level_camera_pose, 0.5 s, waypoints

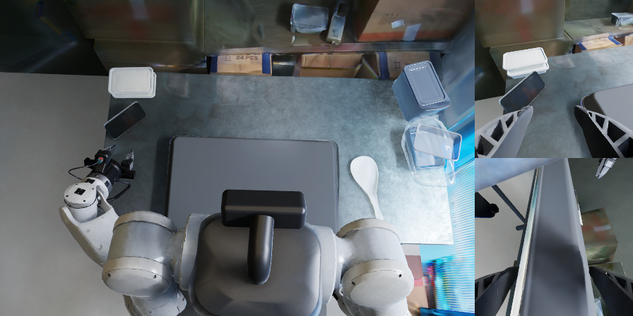R 209 1336 130, -69 25 68, 0 -94 34, 81. L -331 1173 384, 22 58 78, 96 0 -28, 48. Camera 1361, 1 96 30, 100 -1 0
R552834282431525568500406534081 L417793346522558578596500472048

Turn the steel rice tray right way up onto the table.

R552834283431524568501406534041
